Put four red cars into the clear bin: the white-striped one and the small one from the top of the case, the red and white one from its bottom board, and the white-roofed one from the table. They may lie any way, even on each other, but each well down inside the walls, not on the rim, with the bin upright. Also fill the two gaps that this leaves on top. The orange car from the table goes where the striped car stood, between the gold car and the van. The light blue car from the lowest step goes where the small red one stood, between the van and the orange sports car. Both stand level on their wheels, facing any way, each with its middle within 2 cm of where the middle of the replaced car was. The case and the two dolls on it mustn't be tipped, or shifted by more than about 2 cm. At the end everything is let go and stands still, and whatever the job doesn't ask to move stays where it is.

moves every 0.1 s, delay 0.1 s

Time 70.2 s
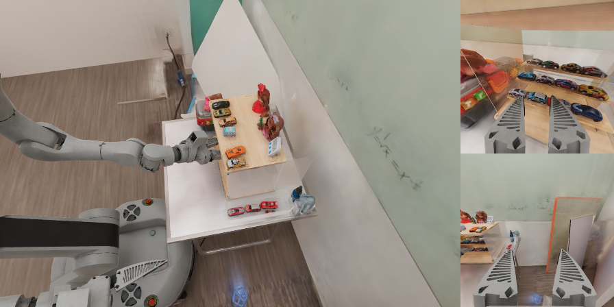C558 R461667254592537516517499402119e300615245 L498723393576547545552498415067e351663368

L515509509501496500500
L513506508
L510505506
L510505506
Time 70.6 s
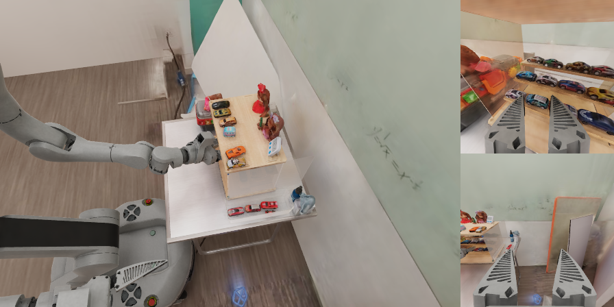C558 R461667254592537516517499402119e300615245 L503727396574547548555499417067e358662368

L506503503
L502501501
L500501500499500500480
L500501500499500500480
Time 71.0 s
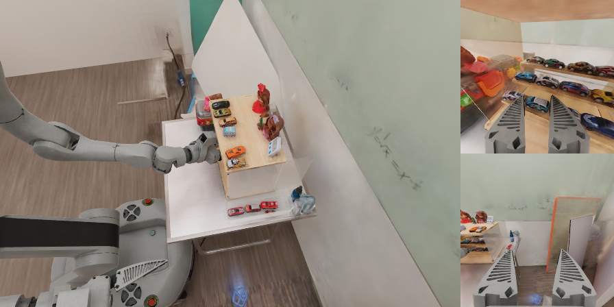C558 R461667254592537516517499402119e300615245 L505727397574547548555498417059e360662368

L499501500500500500488
L499501499500500500489
L500501499500500500489
L496498499500500499490
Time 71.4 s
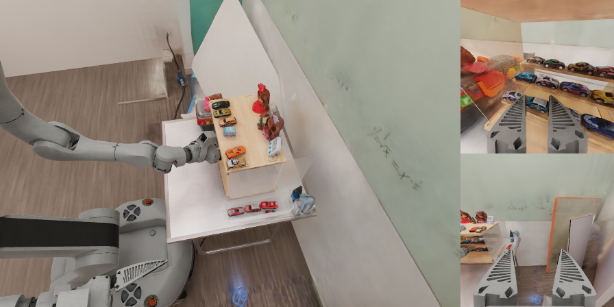C558 R461667254592537516517499402119e300615245 L505727397574547548555498417059e359662368

L492495498501500498490
L493481499505500493490
L496468500509500488490
L497479500506500492490
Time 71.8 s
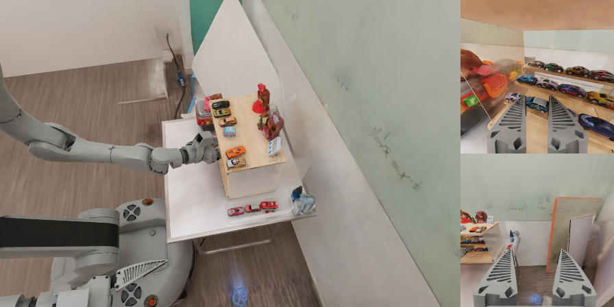C558 R461667254592537516517499402119e300615245 L503720397578536551555498417059e356662367

L497495500
hold
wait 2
L487496494501506500490
L474493488501512501490
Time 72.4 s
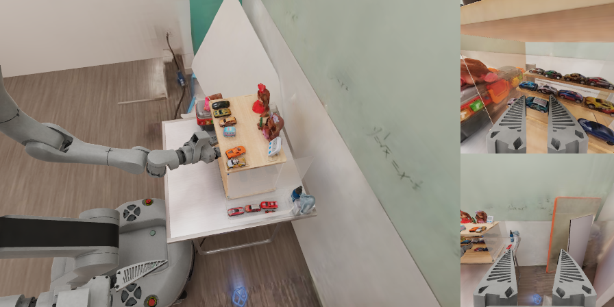C558 R461667254592537516517499402119e300615245 L501717396580533549553498415059e350662369

L469498488501512503490
L467498489501513504490
L465497488501514503490
L467498490501512503490
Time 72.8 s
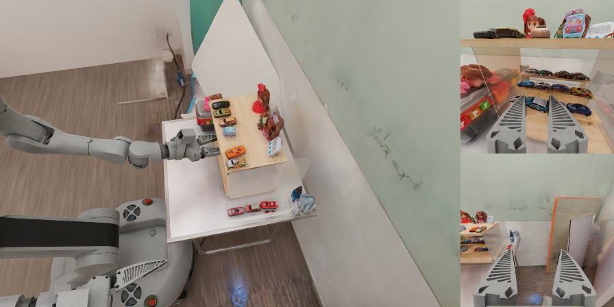C558 R461667254592537516517499402119e300615245 L490714391587535534536500407059e334659376

L467498489501513503490
L466494487501514503490
L470496489501512503490
L475489486501514504490
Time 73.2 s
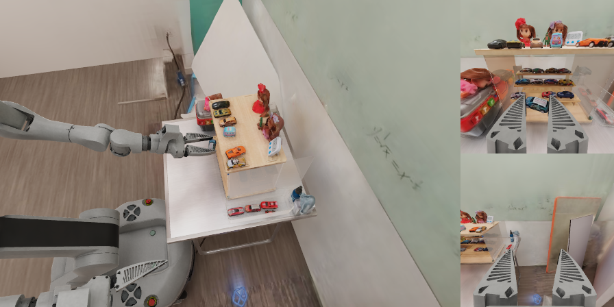C558 R461667254592537516517499402119e300615245 L478711386591537518519502402059e320651386

L476480483501518504490
L483470480501520503500e480470530
L490465480501520504500e489473529
L496460480501519504500
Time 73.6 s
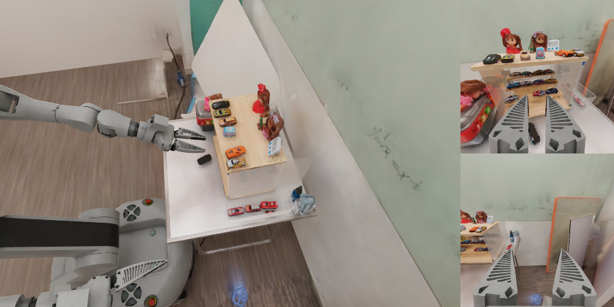C558 R461667254592537516517499402119e300615245 L472699380591541495494503400046e313642395

L500500500500500500500
L500500500500500500500
L499494498
L500491498501503500500
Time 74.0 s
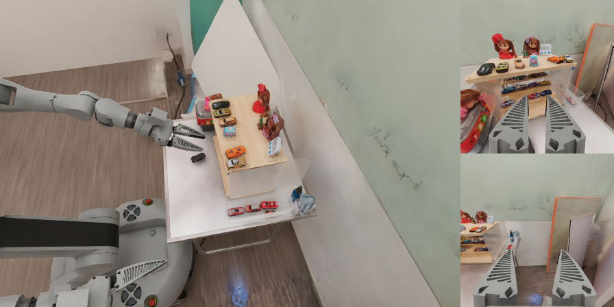C558 R461667254592537516517499402119e300615245 L473693378591541490488503401046e312638399

L498503498
L499502499
hold
L498509500504505506535
